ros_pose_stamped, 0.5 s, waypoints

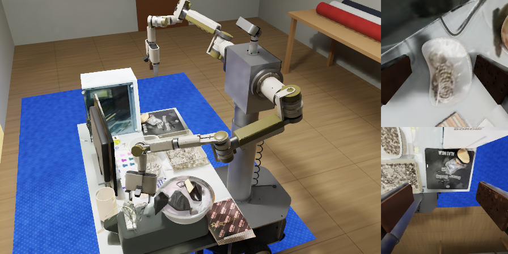R 426 -381 409, -1 -3 -100, 0 -100 3, 84. L 693 277 35, 21 33 -92, 85 -53 0, 84. Camera 866 1474 1308, -28 -78 -56, -94 34 0
right_pose: {position: {x: 0.4255, y: -0.3807, z: 0.4087}, orientation: {x: 1.000, y: -0.002, z: -0.003, w: 0.013}}
right_gripper: {position: 0.0840}
left_pose: {position: {x: 0.6929, y: 0.2769, z: 0.0348}, orientation: {x: -0.857, y: -0.475, z: -0.174, w: 0.097}}
left_gripper: {position: 0.0840}

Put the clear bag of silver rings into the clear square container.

right_pose: {position: {x: 0.4254, y: -0.3807, z: 0.4084}, orientation: {x: 1.000, y: -0.001, z: -0.004, w: 0.013}}
left_pose: {position: {x: 0.6998, y: 0.2723, z: 0.0314}, orientation: {x: -0.855, y: -0.483, z: -0.165, w: 0.093}}
